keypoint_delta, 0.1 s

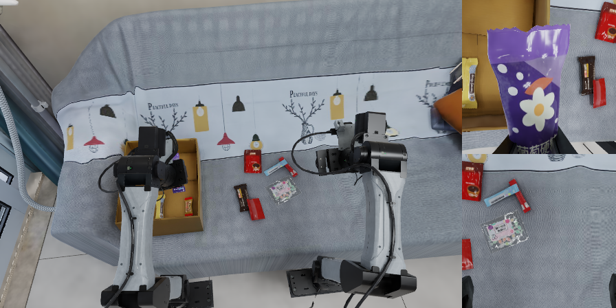R 280 682 394, -6 88 47, 99 1 12, 98. L -173 688 351, 11 91 39, 97 -18 15, 21. Camera 985, -2 85 53, 100 3 0

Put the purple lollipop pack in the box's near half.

R500500500 L467519513487508489495501493
